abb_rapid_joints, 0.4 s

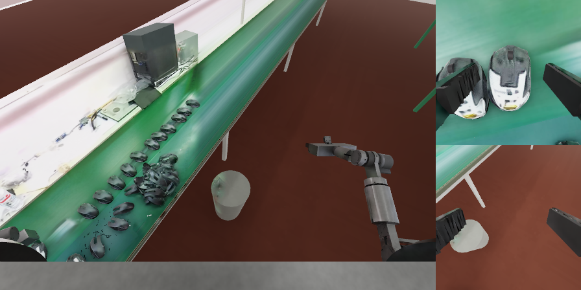R joints 106 -70 -70 -78 12 53 -10, 699 -505 337, 73 0 -69, 1 -100 0, 96. L joints 96 67 -126 -49 -13 43 -18, 284 894 63, 19 18 -97, 68 -73 0, 73. Torso joints 408. Base. Camera 63 2 1153, 61 -1 -79, 0 -100 1
T_ROB_R: MoveAbsJ [106.1,-69.7,-69.6,-77.9,12.5,53.4,-9.9], vmax, fine, tool0;
T_ROB_R: g_MoveTo 96.0;
T_ROB_L: MoveAbsJ [96.1,66.6,-125.8,-49.1,-13.3,42.7,-17.9], vmax, fine, tool0;
T_ROB_L: g_MoveTo 72.6;
Set_torso [408.0];
Set_base [0.0,0.0,0.0];

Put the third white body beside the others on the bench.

T_ROB_R: g_MoveTo 94.9;
T_ROB_L: MoveAbsJ [93.1,65.3,-125.7,-41.3,-13.9,38.1,-15.5], vmax, fine, tool0;
T_ROB_L: g_MoveTo 72.4;
